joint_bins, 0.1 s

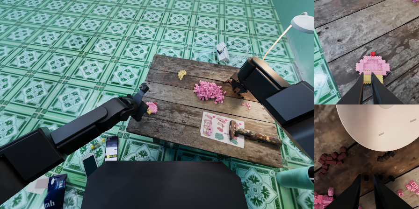R joints -38 26 37 -57 -55 -61 67, 614 -357 17, 7 -9 -99, -75 -66 1, 21. L joints 21 -32 -56 94 37 5 -39, 516 78 33, 48 -47 -74, -69 -72 1, 12. Torso joints 273. Base. Camera 217 24 570, 50 1 -87, 0 -100 0

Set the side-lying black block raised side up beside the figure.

128 128 128 129 128 128 128 56 128 128 128 128 128 126 129 22 128 128 128 128
